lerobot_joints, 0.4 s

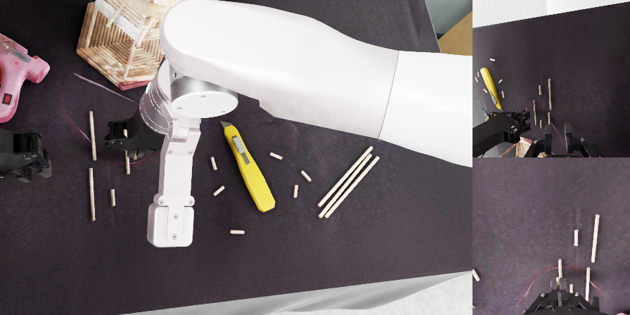R joints 84 3 -111 -66 -13 -20 59, 433 48 31, 7 6 -100, 3 100 6, 3. L joints -87 61 110 -93 37 -50 -16, 386 176 89, 0 -57 -82, 0 82 -57, 18. Camera 159 184 709, 34 -35 -87, -13 -94 32
{"right_j1.pos": 83.9, "right_j2.pos": 3.4, "right_j3.pos": -110.8, "right_j4.pos": -66.2, "right_j5.pos": -12.9, "right_j6.pos": -20.3, "right_j7.pos": 59.4, "right_grip.pos": 5, "left_j1.pos": -87.2, "left_j2.pos": 60.6, "left_j3.pos": 110.4, "left_j4.pos": -92.7, "left_j5.pos": 37.3, "left_j6.pos": -49.9, "left_j7.pos": -16.3, "left_grip.pos": 25}

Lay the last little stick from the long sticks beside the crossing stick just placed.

{"right_j1.pos": 80.7, "right_j2.pos": -3.3, "right_j3.pos": -111.5, "right_j4.pos": -56.7, "right_j5.pos": -14.3, "right_j6.pos": -23.5, "right_j7.pos": 57.6, "right_grip.pos": 0, "left_j1.pos": -87.2, "left_j2.pos": 60.6, "left_j3.pos": 110.4, "left_j4.pos": -92.7, "left_j5.pos": 37.3, "left_j6.pos": -49.9, "left_j7.pos": -16.3, "left_grip.pos": 26}
